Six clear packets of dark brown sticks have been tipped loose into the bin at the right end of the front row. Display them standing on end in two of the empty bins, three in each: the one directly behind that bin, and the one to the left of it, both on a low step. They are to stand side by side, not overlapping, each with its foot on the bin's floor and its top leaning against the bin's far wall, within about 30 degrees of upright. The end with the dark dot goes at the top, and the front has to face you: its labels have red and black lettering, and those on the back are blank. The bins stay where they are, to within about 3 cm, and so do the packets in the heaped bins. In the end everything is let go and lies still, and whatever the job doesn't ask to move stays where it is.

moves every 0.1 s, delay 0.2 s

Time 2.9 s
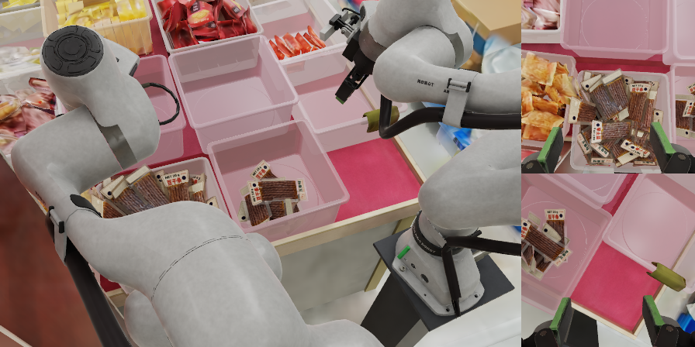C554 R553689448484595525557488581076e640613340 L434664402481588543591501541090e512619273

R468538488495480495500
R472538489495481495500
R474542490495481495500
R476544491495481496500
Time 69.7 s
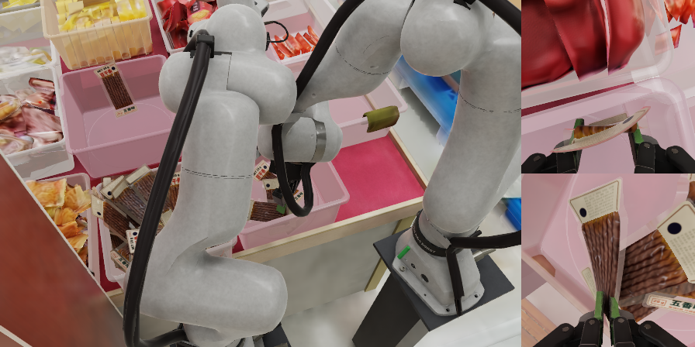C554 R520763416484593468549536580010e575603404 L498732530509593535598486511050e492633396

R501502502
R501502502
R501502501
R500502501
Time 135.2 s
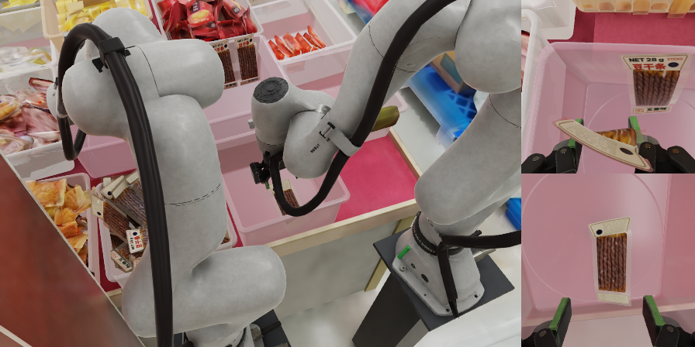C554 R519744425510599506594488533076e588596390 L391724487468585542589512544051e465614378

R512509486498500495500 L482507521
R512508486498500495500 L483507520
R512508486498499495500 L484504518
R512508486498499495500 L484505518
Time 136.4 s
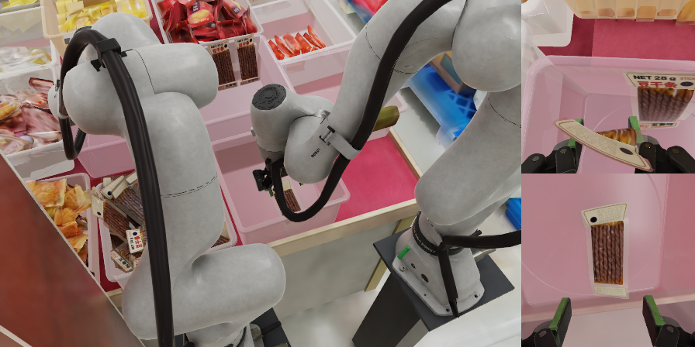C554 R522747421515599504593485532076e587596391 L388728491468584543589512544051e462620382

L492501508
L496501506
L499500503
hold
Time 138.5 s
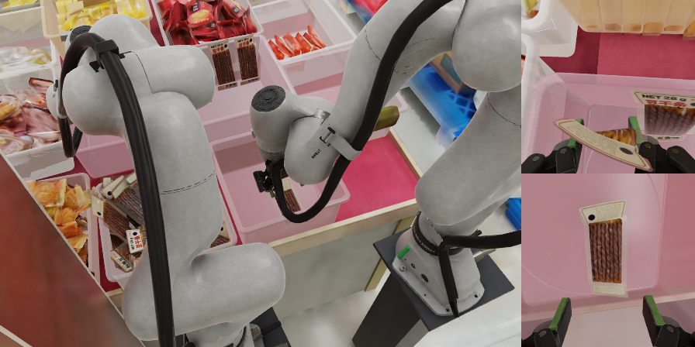C554 R523747421515599504593484532076e587596391 L385728494467583544589512544051e461622384

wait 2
R501505501500500499492 L500501501
R502511500501500499492
R504524499501500498494 L498502503
R504537497501500498500 L496503504
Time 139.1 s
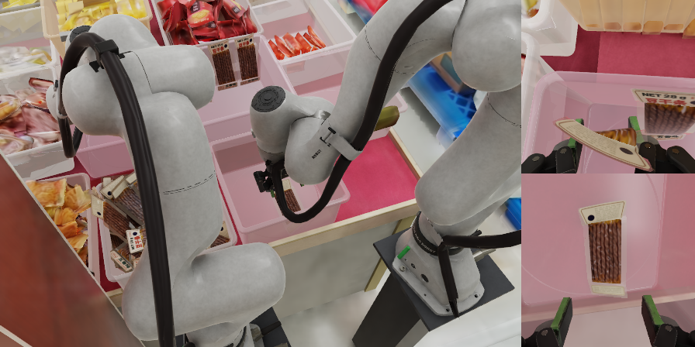C554 R523747421516599506593483532067e586596393 L385728494467583544589512544051e461621384

R503547494500501499500 L494505506
R500551491499501500500 L493506508
R498545490 L492507509
R496540490 L491508510499500499490
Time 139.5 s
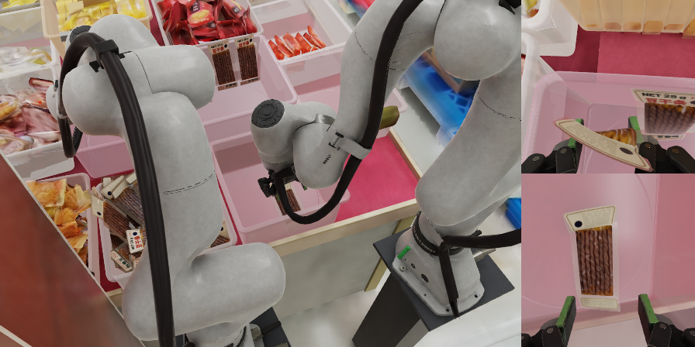C554 R527758422520597510592477532068e581600402 L385728494467583544589512544051e461622384

R495534492498501501500 L490508511
R494529493 L490508511
R494523492 L491508511
R493519492498500503500 L492508511
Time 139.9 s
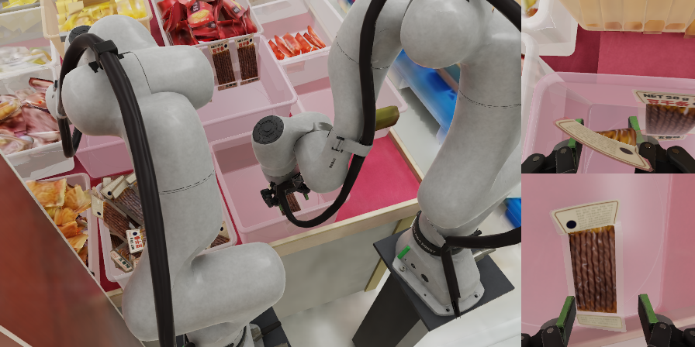C554 R528766422522597510592476531068e575605409 L385729495467584544589512544051e461622384

R494517493498500503500 L493508510
R495515494498500503500 L493508510
R495515493498500503500 L493508510
R494512492498500503500 L493507509
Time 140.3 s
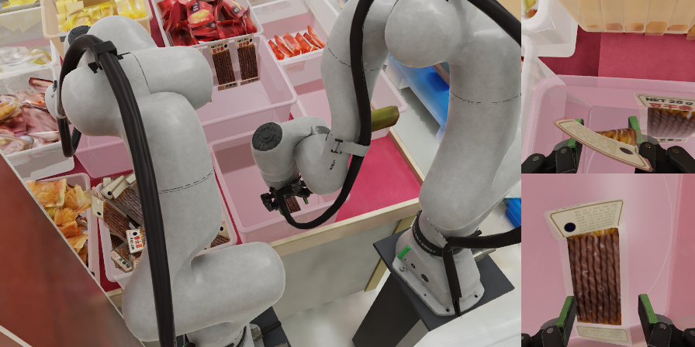C554 R529771422522597510592476530068e571608412 L384730495467584544589512544051e460623385

R494512492498499503500 L493507509
R494512492498499503500 L493507509
R495510492498499503500 L493507509
R495509492498500503500 L493507508
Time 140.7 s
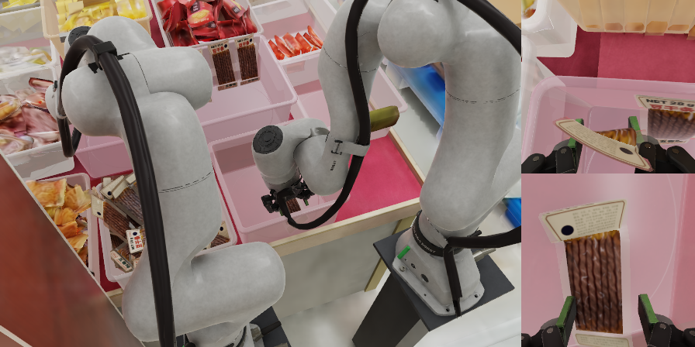C554 R529773423522597510592476531068e570609414 L384730495467584544589512544051e460624385

R495507492498500503500 L494506508
R495507492497500503500 L495504507
R495507491497500502500 L496503506
R495506491497500502500 L497502505
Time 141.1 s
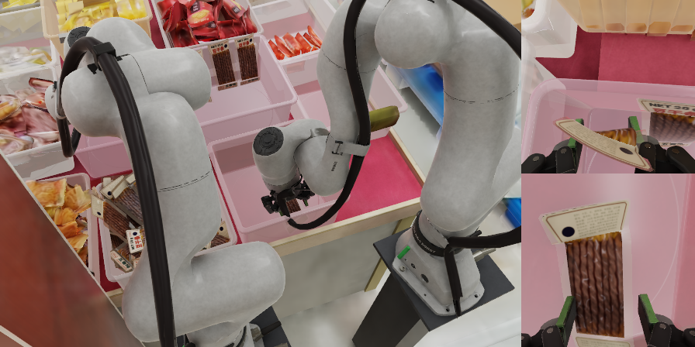C554 R528774423521597511592476530068e569610414 L383731497467584543589512544051e459625386

R497506492 L498502503
R498504494 L499501502
R498501497
R498499499
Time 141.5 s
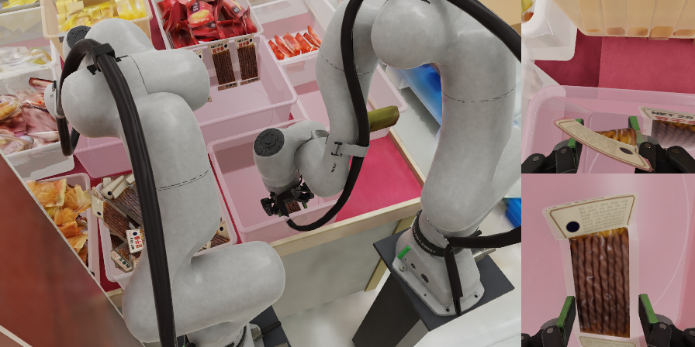C554 R528775421520598508593478531068e568611415 L382732498467584543589512544051e459626387

hold
hold
hold
hold
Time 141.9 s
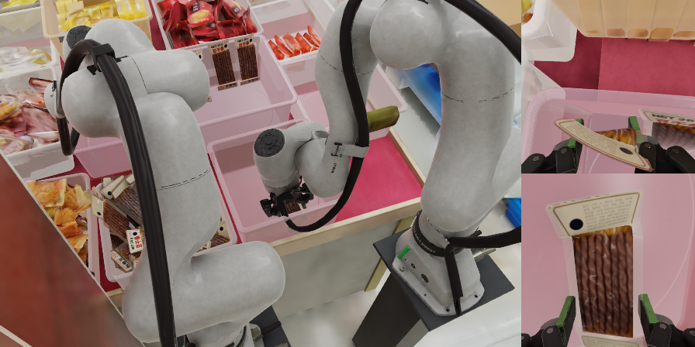C554 R527775420520598508593479531068e568611415 L382732498467584543589512544051e459626387

hold
hold
hold
hold
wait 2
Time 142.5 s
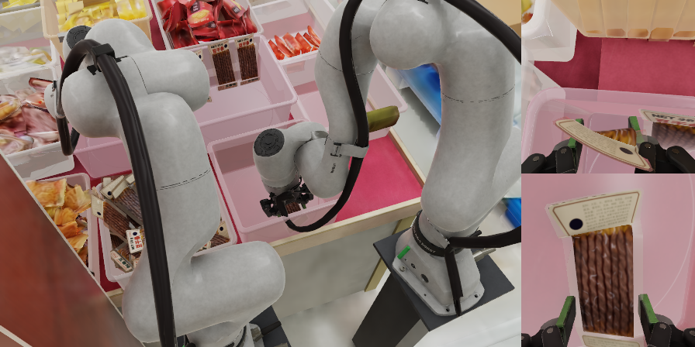C554 R527775420520598508593479531068e568611415 L382732498467584543589512544051e459626387

hold
hold
hold
hold
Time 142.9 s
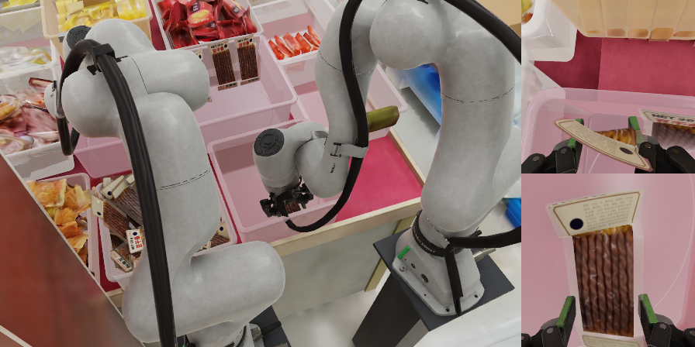C554 R527775420520598508593479531068e568611415 L382732498467584543589512544051e459626387

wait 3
R500499500501500500460 L501500498500500500516
R500499500501500500460 L501500498500500500516
R501499501501500500460 L501500498500500500516
R503500500500500500460 L501500498500500500510
R503501500500500500460 L502499494
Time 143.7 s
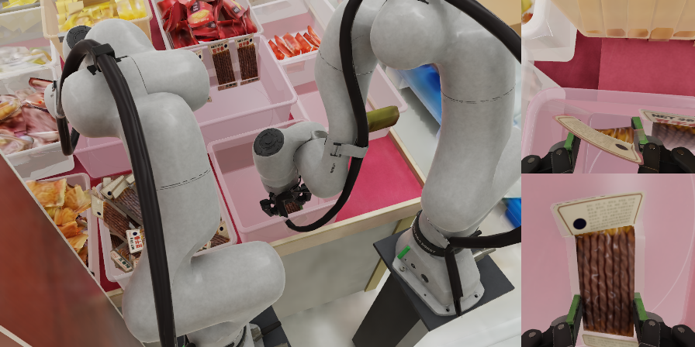C554 R527775420519598508593479531049e568611414 L382732498467584544589512544066e459626387

R503501500500500500460 L503498491
R503495500500500501460 L507492483
R502490500499500502460 L511487477
R500476500498499505490 L515474469500501501517
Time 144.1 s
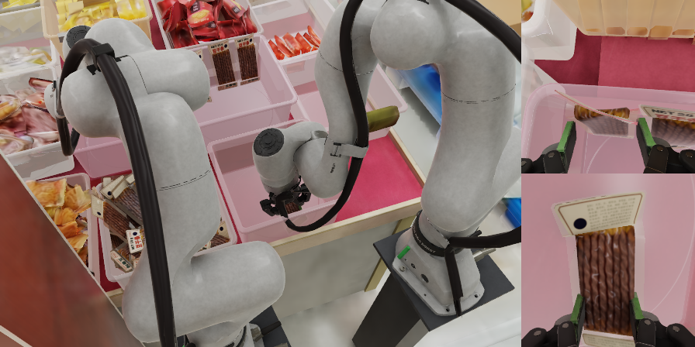C554 R527775420519598508593479531048e569610414 L383731496468584543589512544067e459624385

R497462500496498509490 L519464463500501501517
R496456502496496510490 L521463466500502501513
R498454505497495509490 L521466471499503500500
R500457506498493508490 L520473475498504499500
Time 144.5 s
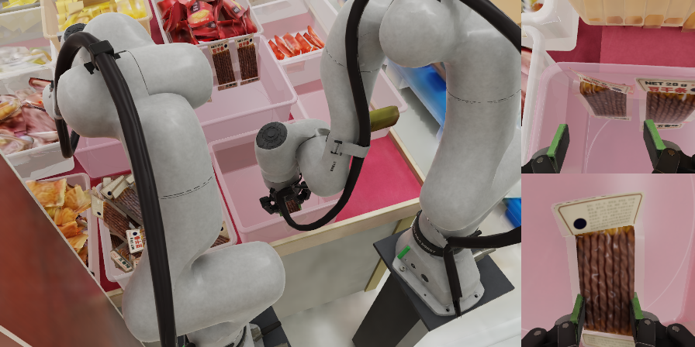C554 R525767420513599503593487534048e575606410 L388722489469584544590511543084e462616378

R500460505498492508490 L518477478497504499500
R500465505499492507490 L518483483497505498500
R501470507500491505490 L518488488497506498500
R501473508500491505490 L518491491497506497500
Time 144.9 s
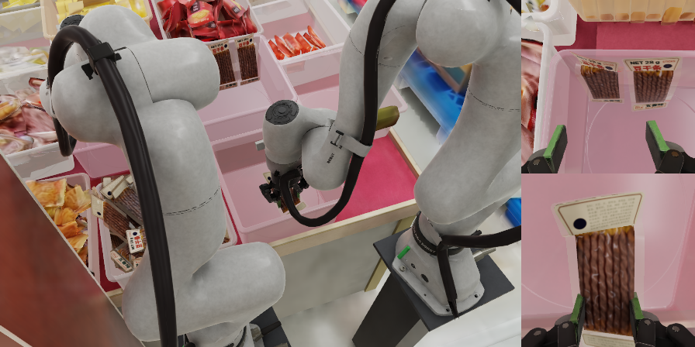C554 R523757421506600500591495540048e583600402 L393714483472585544592510538083e465609370

R501475508500491504490 L516493492497506497500
R501475509500491504490 L514493493497506497500
R501475509501491503490 L514492493497506496500
R501472509501489503490 L517492494497507495500
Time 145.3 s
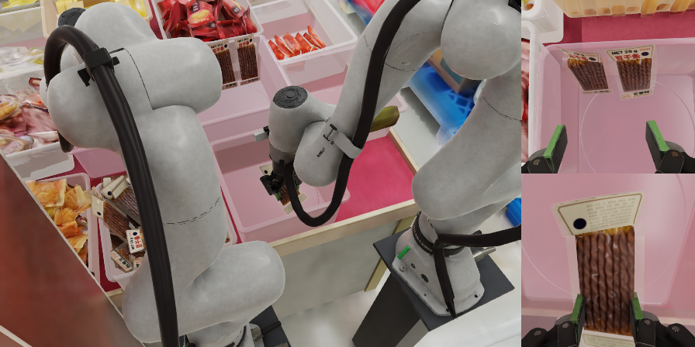C554 R522751422500600498588501547048e587596394 L399711482478587543595508532083e466606366

R500469510500488503490 L520491495497509495500
R499466510500487503490 L522491495497510494500
R497464508500486503490 L523490495497510494500
R494457510499484505490 L527489495497512493500
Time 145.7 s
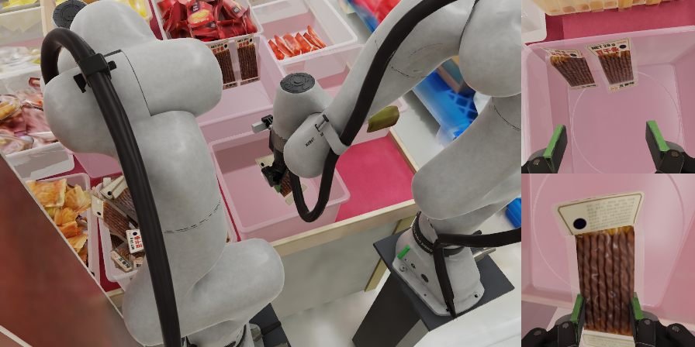C554 R522744425497600497582505557048e591595385 L406708481487590542597504522083e467603362

R491452511499482507490 L531487495497514492500
R491453511499483507490 L528487495497514492500
R491452510499483507490 L529486496498514492500
R490451510498482508490 L529485497499515491500
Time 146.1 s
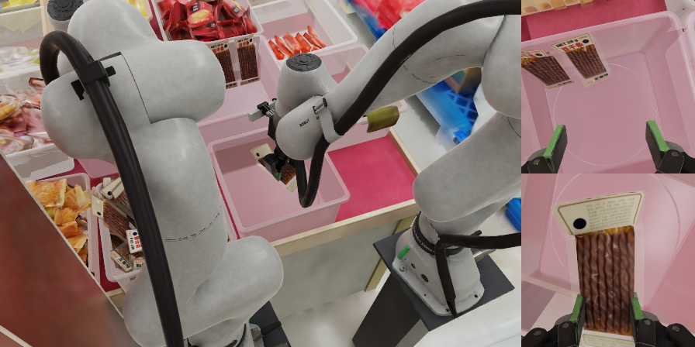C554 R520734428492600495572509568048e596594377 L415705480499591541600497509083e468602359

R491455508498483507490 L526487499499514492500
R490454511498482509490 L528485500500515491500
R489454514497481511490 L531484500500516490500
R490464512497485510490 L524487501500513491500
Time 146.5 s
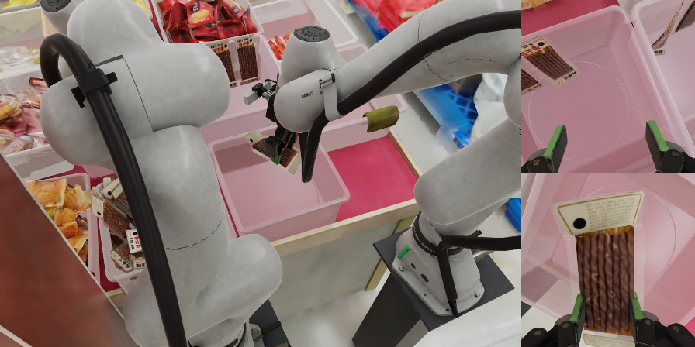C554 R518721431486599492558515580048e602594371 L426701478514591539599488493083e469600355

R490468516496485511490 L525486501501514491500
R489472519494484513490 L528485501502515490500
R490478516494487511490 L521489502502512492500
R489481522494487514490 L524487501503513491500
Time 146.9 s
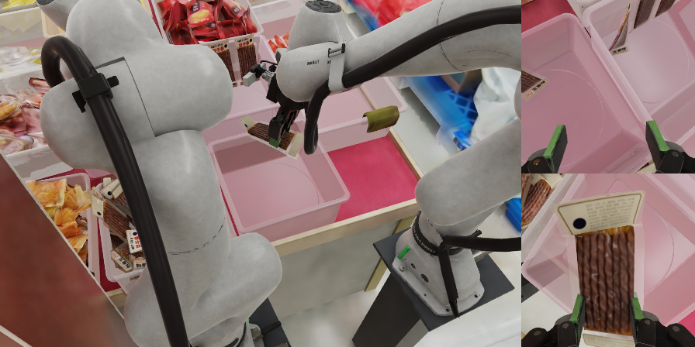C554 R516711436476596485541524588048e605594370 L439696477531588536594478474083e470599353

R487484526493486516490 L528486501503514490500
R487489522493489513490 L521488501503511491500
R486489526493488514490 L523487501504512491500
R484488529493487516490 L526486501505513490500
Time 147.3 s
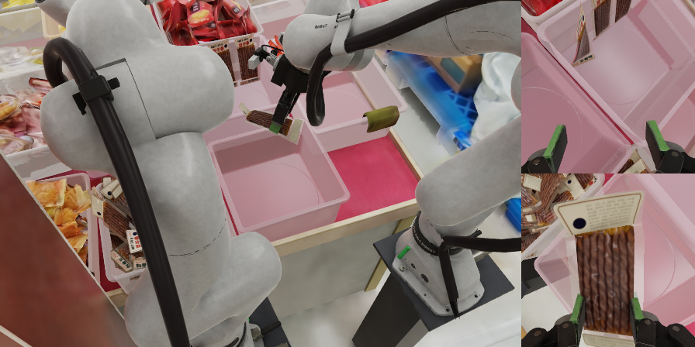C554 R515706442466591478528532591048e606593374 L448692476543584534587471460083e471599353

R485489525494489514490 L519489501503510492500
R486488529494489516490 L521488501504511491500
R485487532494488518490 L526486501505512489500
R487489527495490514490 L518490502504509491500
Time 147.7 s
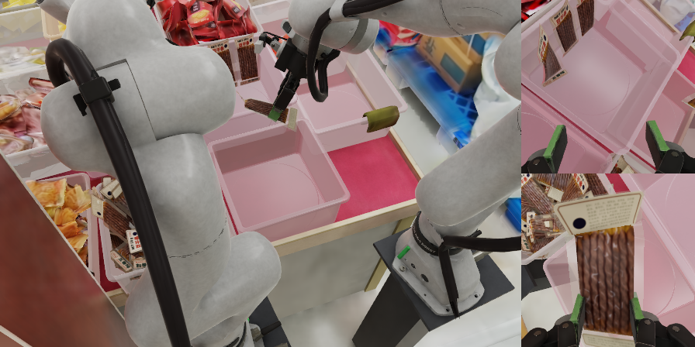C554 R512703448455583468510540591048e603593383 L459687475557576531576465445083e471598352

R487488532495490516490 L520489502506509491500
R487486535495489519490 L524487502507511489500
R489489530496491515490 L517491502505508492500
R490488534497491517490 L519490502506508491500
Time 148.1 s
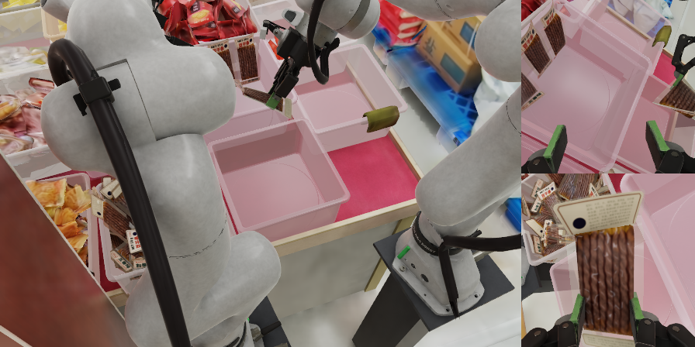C554 R510699455445573460494544589048e600594391 L469682474568567529565463433083e471598352

R489487535497490519490 L521489502506509490500
R490488529497492516490 L516492502505507492500
R491489532497492517490 L514494502504506492500
R490489531497492517490 L512496503504505493500
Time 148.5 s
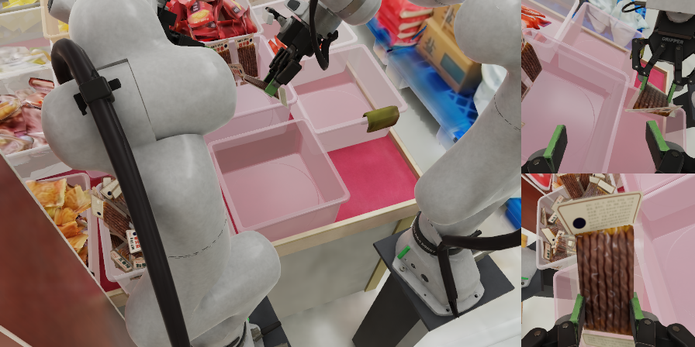C554 R508696461439564454481544588048e597595398 L477678474576559527555463425083e471598352

R490489531497493517490 L511497503504505493500
R493492526498495512490 L505501503502503495500
R494493523498496511490 L502503503501502495500
R494493520498496510490 L500505503500501496500
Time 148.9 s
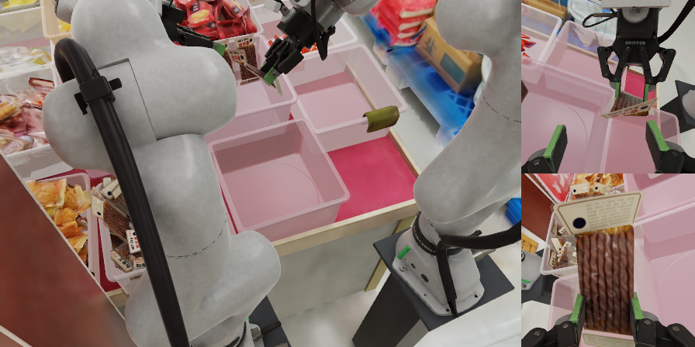C554 R506694467433554449469542585048e594598406 L483674473581553525547465419083e471598352

R495492519498496510490 L500505503500501496500
R496492518499496509490 L499506503500501496500
R497493518499497509490 L499506503499500497500
R497493518498497509490 L499506503499500497500
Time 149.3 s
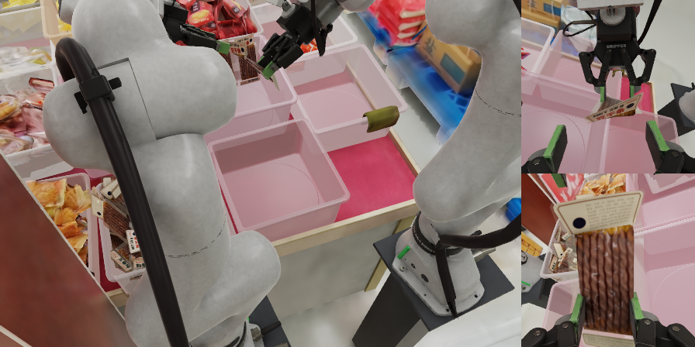C554 R505692471431548446463540584048e593600411 L486673473584549524543466416083e471598353

R497493517498497509490 L500506503499500497500
R498494515498498507490 L498506503499500497500
R498496513499499505490 L495508503
R499496510499499504490 L493509503498499498500
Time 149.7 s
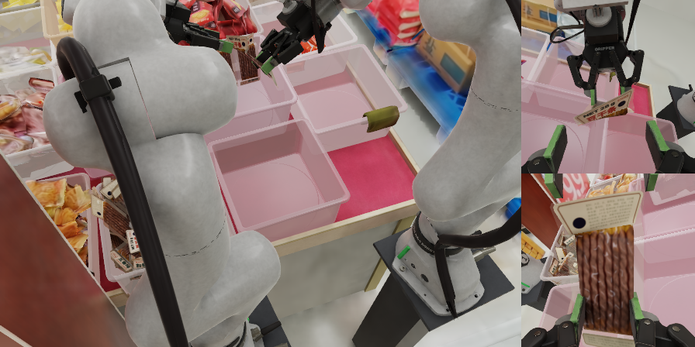C554 R504691473429543445459538583048e592601414 L488672473585546523541467415083e471599353

R499496508499499503490 L492509503497499499500
R500495508499499503490 L492509504497498499500
R500496508 L492509504497498499500
R500497507 L493508504497498499500
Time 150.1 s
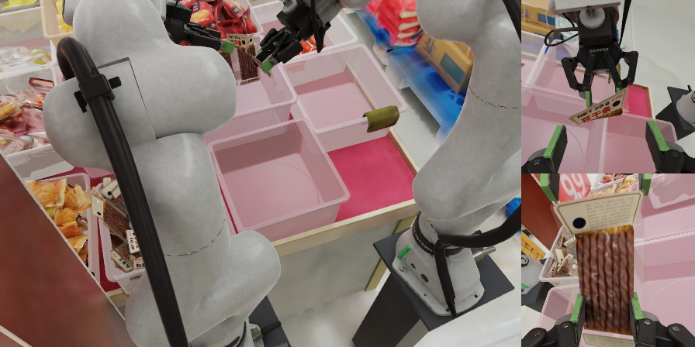C554 R503691474429542444458537583048e592602416 L488672473586546523540468414083e471599353

R500499505 L495505504
R499500502 L497502504
L499499503
L500497503
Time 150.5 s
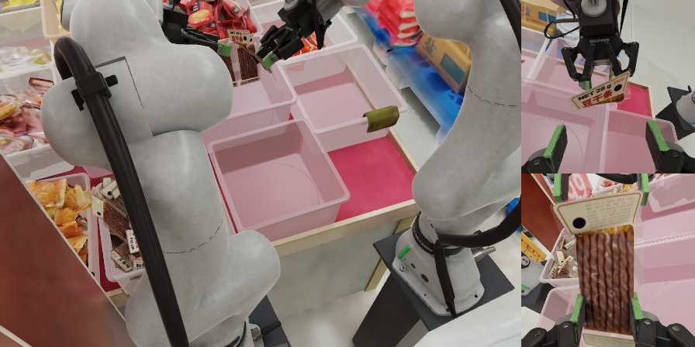C554 R504690476428540444457537582048e591603418 L487675473586545523541465416083e470599354

R499499498 L500498502
L500499502
hold
hold
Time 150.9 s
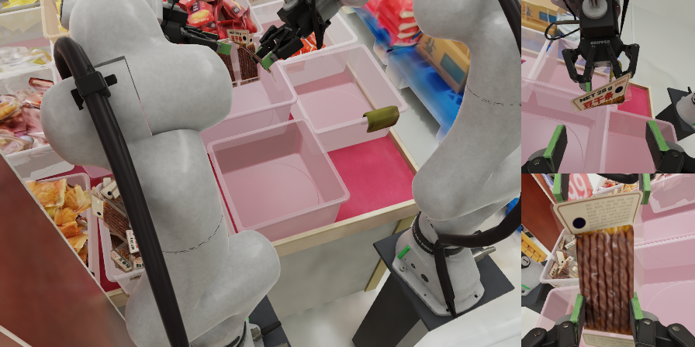C554 R503690476428540443456537582048e591603418 L486674474586545524541465416083e470599355

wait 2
L504504501
L508506502500501501500
L517510505501501502500
L525515507501501503500
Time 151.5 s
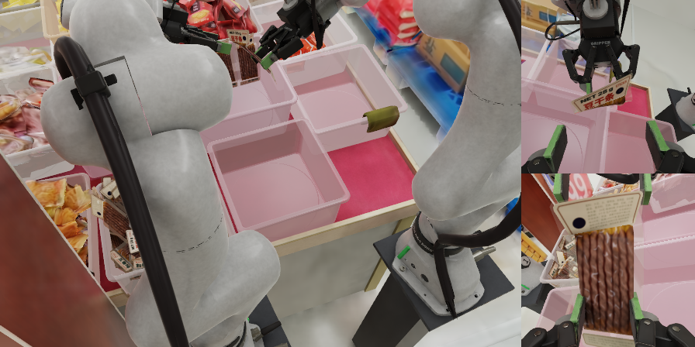C554 R503690476428540443456537582048e591603418 L487674474586545523541465416083e470600355

L530518509502501503500
L533520509502500502500
L528519507
L523517504
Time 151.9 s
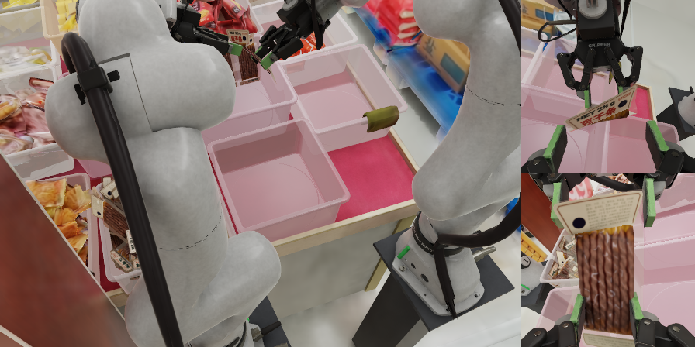C554 R503690476428540443456537582048e591603418 L495678477586547521540466415083e471600357

L515513502
L509509500
L504506499
L502505498
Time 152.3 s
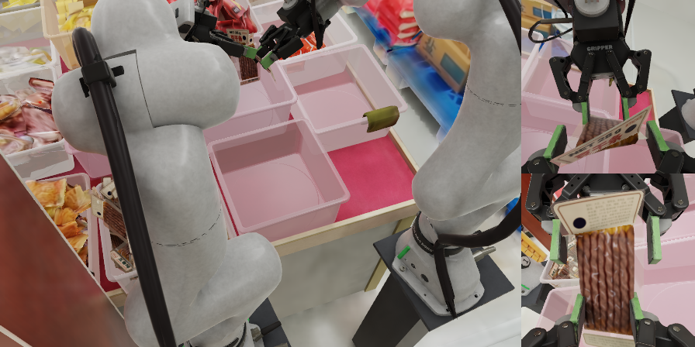C554 R503690476428540443456537582048e591603418 L501682479586547521540465415083e471601359

L501504498502499501460
L501504498502499501460
L501504498502499501460
L501504498502499501460
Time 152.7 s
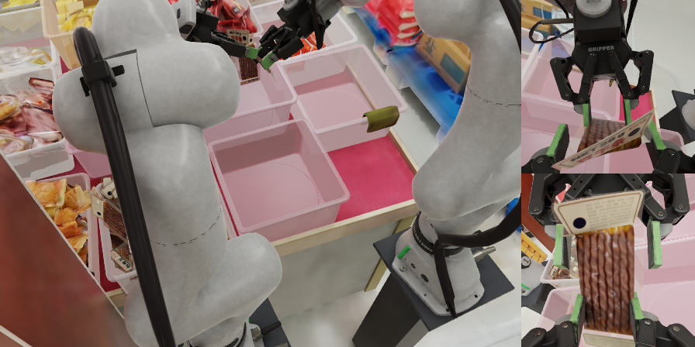C554 R504690476428540443456537582048e591603418 L501682479586547521540465415069e471601359

L502504498502499501460
L501503498502500501460
R498499500 L500503498502500502460
R498498500 L500503498502500502460
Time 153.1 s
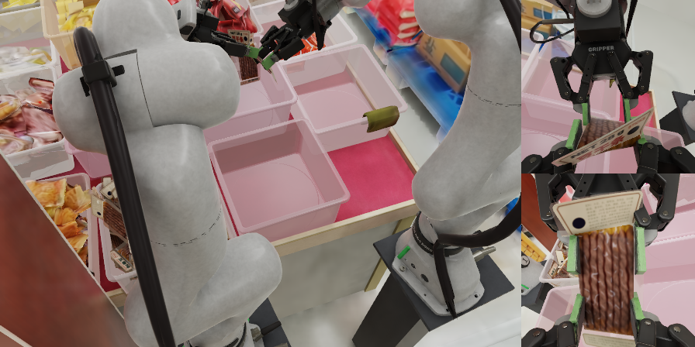C554 R504691476428540444456536582049e592603418 L502682479586546522540465415054e472601359

R498498500 L500503498502500502460
R498498500 L500502498
R498498500 L500502499
R498498500 L500502499
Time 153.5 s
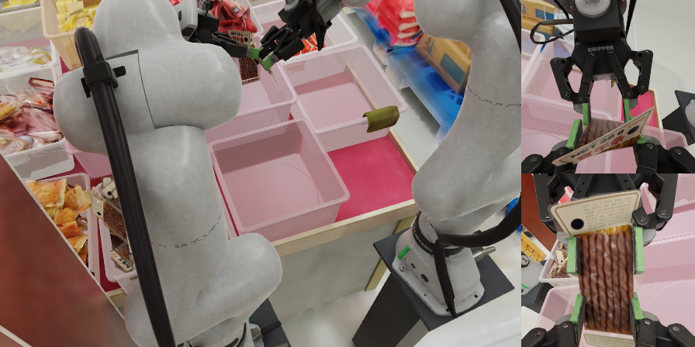C554 R504691476428540444456536582048e592603418 L502682478585547523541467415053e472600358

R499498501 L500502500
R499498501 L500502500
R499498501 L500502500
R499498501 L500503500
R499498501499500499522 L500503500
R499498501499500499522 L500503500
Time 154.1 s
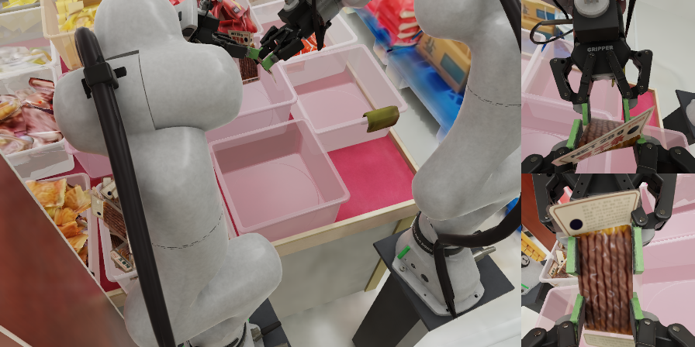C554 R504691476428541444456536582048e592603418 L502682478585547523541468415053e472600358

R503496504499500499522 L501503499
R508496506501499501515
R522496512501499502505 L494495500497499500490
R534497518 L488491502496498500490
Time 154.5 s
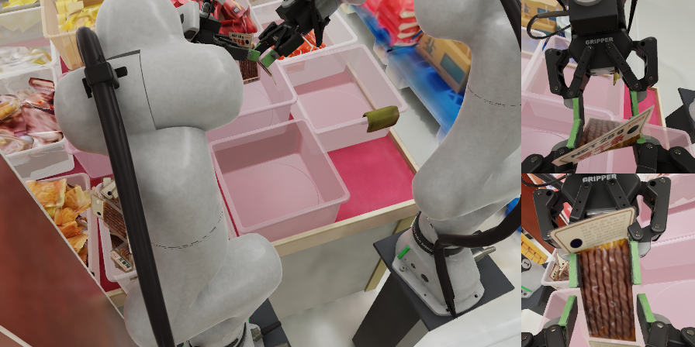C554 R503687477428541444458539582070e592603417 L502684478584548524542469415052e472600358

R546498524501498501506 L479491503493496502490
R552499527502498501506 L472490504490495504490
R551501526502497501506 L469489505489494505490
R540505520502497501500 L462490507488492506490
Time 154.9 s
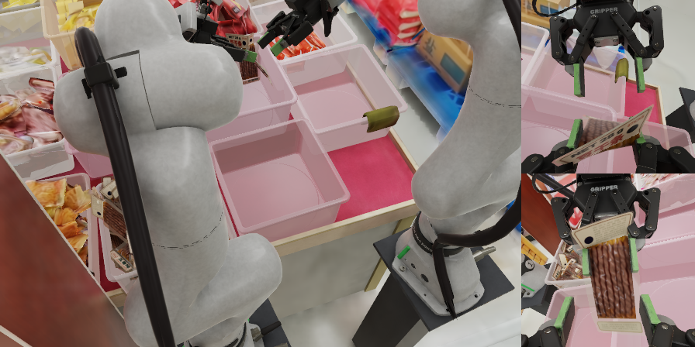C554 R513682483427540445459539583076e594603418 L497684478582551525546466418052e472600357

R529510514501496501500 L456492508487491507490
R521514509501496501500 L454494508486490508490
R518516507501496501500 L451496509486489507490
R518516507501496501500 L450498510486489507490
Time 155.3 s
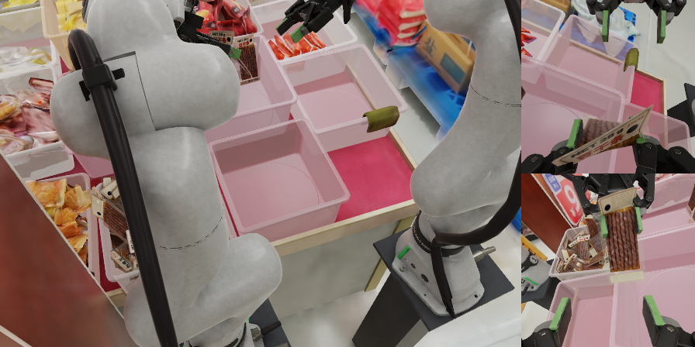C554 R519679487426540446460538583076e596603419 L487684480577559526554462425052e471600357

R520515508501496501500 L450501511487489507490
R520515508502496501500 L449503512487488507490
R520515508502496501500 L448504514487488506490
R520514508502496502500 L448504514487487506490
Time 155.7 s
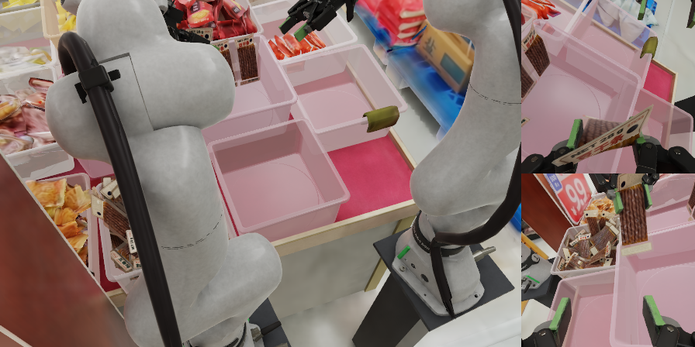C554 R522679489427541445460539583076e597603420 L472684481568568528566460436052e470601357

R519515507502496502500 L447505514487487506490
R518515507502496502500 L447505514488486507490
R517516506502496502500 L447505514488486507490
R516516505502496502500 L447505514489486506490
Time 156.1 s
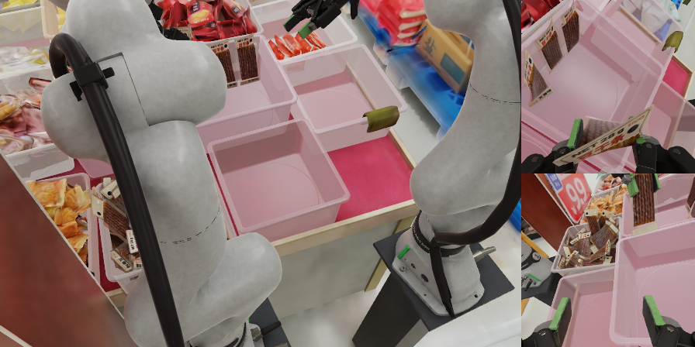C554 R524679490427541445460539583076e597604421 L458686483559576528576460449052e467602360

R515516505502496502500 L447504514490486506490
R515516505502496502500 L446505515490485506490
R515516504502496502500 L447509515490484507490
R515516504502496502500 L448512516490483507490
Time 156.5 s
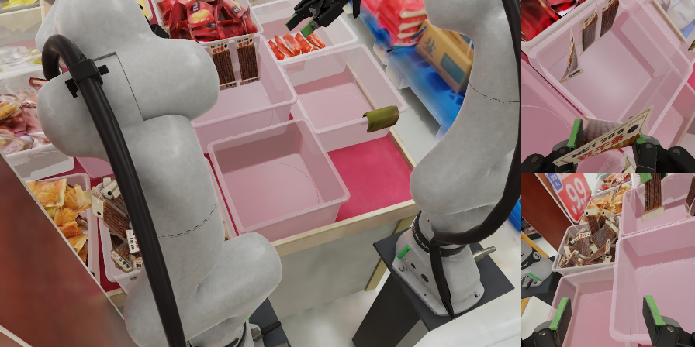C554 R525679491427541445460539583076e597604421 L443688485549582530585462463052e464604362

R515516504502496502500 L456512514491484506490
R514516504502496502500 L463522516491483507490
R514516504502496502500 L469530517491481508490
R514516504502496502500 L478527515493484506490
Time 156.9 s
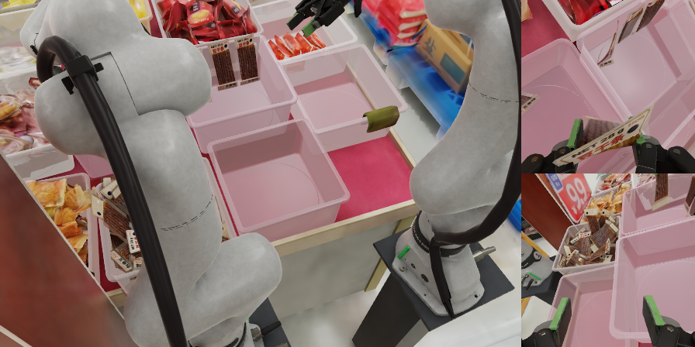C554 R526679491427540445460539583076e598604421 L430692488538587531592467480052e462607366

R514516504502496502500 L486532514494484506490
R514516504502496502500 L490537513494484507490
R514516503502496502500 L492538510494484507490
R514516503502496502500 L495543509494483507490
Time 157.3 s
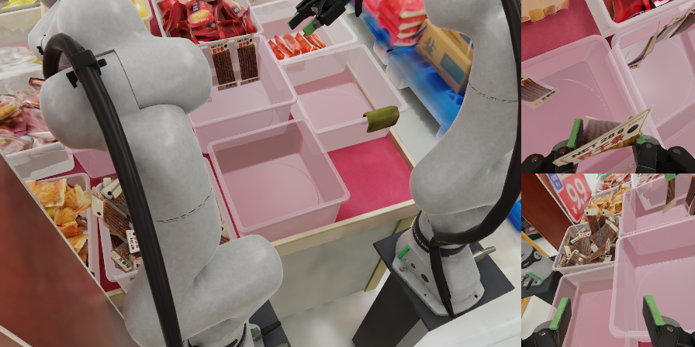C554 R526678492427540445460539583076e598604422 L425702493527591532596473496052e462609370

R514516503502496502500 L495545509495482507490
R513516503502496502500 L494541508496484506490
R511514504502497502500 L494537509497486505490
R507510503502497502500 L493532509497488504490
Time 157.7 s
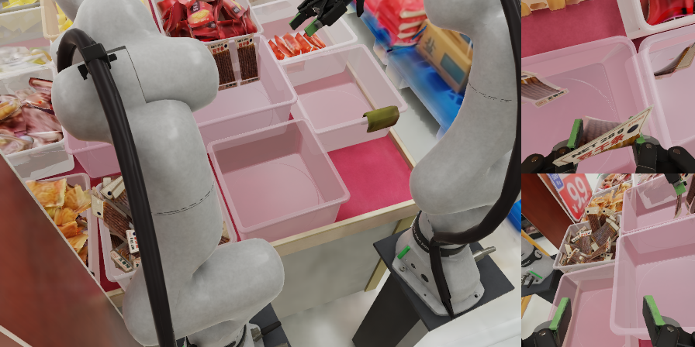C554 R528680492427540444459540582076e598605423 L425714496515594532597480511052e464612375

R503504502502498502500 L492527509497490503490
L493521508498492503490
R500497500 L492517509498493502490
R500497499 L493513509498495501490
